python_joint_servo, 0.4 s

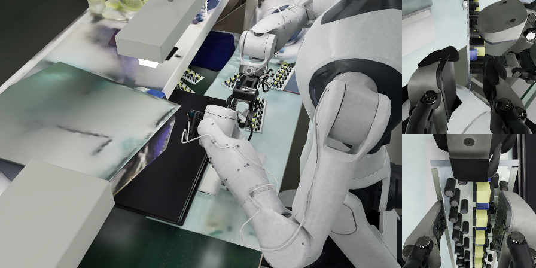R joints -32 -40 17 -125 -29 -18 53, 270 4 180, 1 67 -74, 100 -1 0, 43. L joints 73 -50 -63 -125 -3 39 -67, 273 46 203, 0 -74 -67, -1 -67 74, 21. Camera 90 878 1044, 23 -66 -72, -94 -33 0
right.servo_j([-0.567, -0.700, 0.289, -2.189, -0.511, -0.308, 0.918])
right.gripper.move(0.043)
left.servo_j([1.277, -0.869, -1.098, -2.185, -0.045, 0.674, -1.170])
left.gripper.move(0.021)

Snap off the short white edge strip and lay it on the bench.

right.gripper.move(0.000)
left.servo_j([1.277, -0.869, -1.098, -2.183, -0.045, 0.673, -1.170])
left.gripper.move(0.000)
